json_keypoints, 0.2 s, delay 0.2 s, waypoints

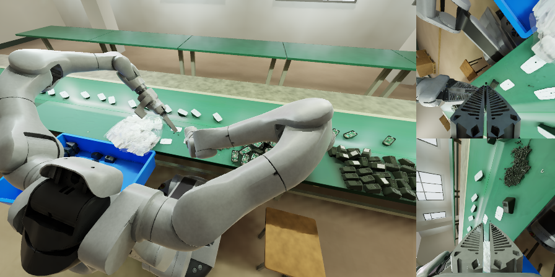R 494 11 143, 68 46 -57, -49 -29 -82, 16. L 482 88 162, -7 -62 -78, 57 62 -54, 2. Camera -82 -273 751, 67 21 -71, 30 -95 1
{"right": {"points": [412.9, -44.7, 212.3, 502.9, 16.0, 158.1, 485.2, 5.4, 128.7]}, "left": {"points": [491.4, 162.5, 255.5, 488.5, 95.1, 155.7, 476.4, 81.7, 167.4]}}

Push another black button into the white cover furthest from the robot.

{"right": {"points": [448.5, -72.4, 186.7, 546.0, -29.6, 128.3, 522.8, -31.3, 99.8]}, "left": {"points": [509.5, 127.6, 226.4, 513.8, 80.5, 115.7, 501.6, 66.4, 123.0]}}
